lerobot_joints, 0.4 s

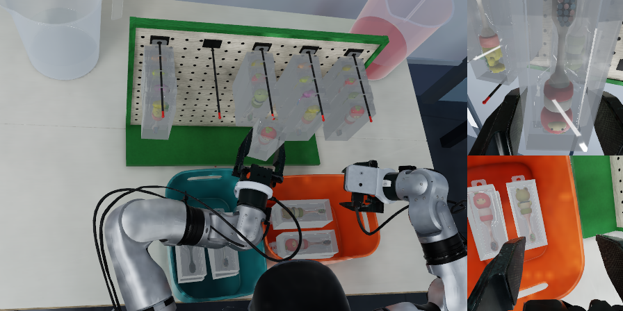R joints -99 -98 72 -5 35 25 78, 285 -217 207, 29 36 -89, 96 -13 26, 60. L joints -107 40 -94 -26 93 21 -79, 347 -34 285, 96 -27 10, 27 96 1, 49. Camera 8 211 978, 39 -24 -89, -7 -97 23
{"right_j1.pos": -99.2, "right_j2.pos": -97.7, "right_j3.pos": 71.6, "right_j4.pos": -5.0, "right_j5.pos": 34.9, "right_j6.pos": 25.0, "right_j7.pos": 77.9, "right_grip.pos": 73, "left_j1.pos": -107.3, "left_j2.pos": 40.1, "left_j3.pos": -94.5, "left_j4.pos": -25.8, "left_j5.pos": 93.3, "left_j6.pos": 20.9, "left_j7.pos": -79.1, "left_grip.pos": 60}

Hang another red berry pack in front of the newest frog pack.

{"right_j1.pos": -99.2, "right_j2.pos": -97.7, "right_j3.pos": 71.6, "right_j4.pos": -5.0, "right_j5.pos": 34.9, "right_j6.pos": 25.0, "right_j7.pos": 77.9, "right_grip.pos": 72, "left_j1.pos": -107.3, "left_j2.pos": 33.7, "left_j3.pos": -94.2, "left_j4.pos": -13.3, "left_j5.pos": 89.7, "left_j6.pos": 20.0, "left_j7.pos": -79.9, "left_grip.pos": 8}
